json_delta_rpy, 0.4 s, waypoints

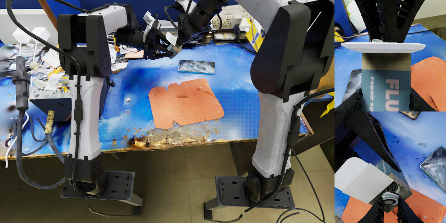R 433 -11 196, 19 46 -87, 62 -74 -25, 16. L 442 26 153, -13 -97 -22, -98 15 -9, 37. Camera -75 1 562, 53 5 -85, 5 -100 -3

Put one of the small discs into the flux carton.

{"right": {"position": {"x": -1.2, "y": 1.1, "z": 1.0}, "rotation": {"roll": 0.4, "pitch": 0.3, "yaw": -0.5}, "grip": 0.09}, "left": {"position": {"x": 0.1, "y": 0.0, "z": 0.0}, "rotation": {"roll": 0.0, "pitch": 0.2, "yaw": 0.1}, "grip": 0.37}}
